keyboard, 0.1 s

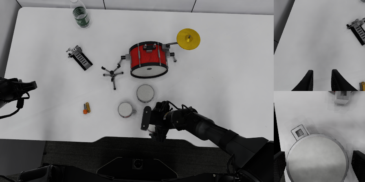R 67 833 102, -33 94 5, 16 0 99, 85. L -360 608 186, -13 85 52, 97 1 23, 22. Camera 864, 0 96 27, 100 0 0

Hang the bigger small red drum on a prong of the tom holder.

R> x3
